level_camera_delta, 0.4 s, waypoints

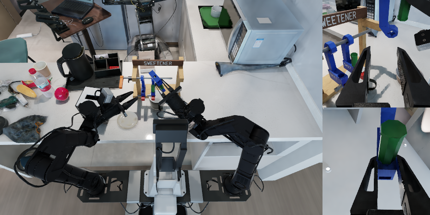R 2 552 477, -62 -29 73, -78 35 -52, 21. L -111 605 453, 79 -9 60, 60 -6 -80, 30. Camera 904, 1 84 55, 100 -1 0

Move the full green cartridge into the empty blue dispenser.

R500500500500500500479 L581486519512527502499
